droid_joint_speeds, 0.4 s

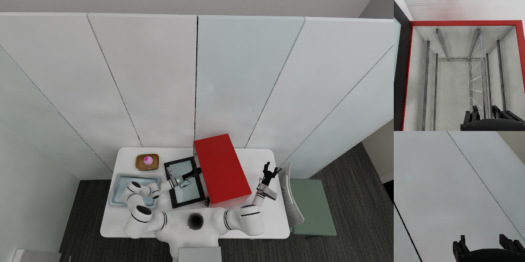R joints 15 119 19 -5 -73 -82 43, 372 -518 165, 85 -48 21, -32 -80 -51, 62. L joints -42 -102 6 -53 116 64 -92, 350 -50 178, 43 -90 0, 0 0 100, 25. Camera -148 12 1445, 53 -2 -85, -2 -100 2

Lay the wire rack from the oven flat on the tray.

[0.00, 0.00, 0.00, 0.00, 0.00, 0.00, 0.00, 0.00, -0.04, -0.06, -0.05, 0.00, -0.05, -0.08, 0.02, 1.00]
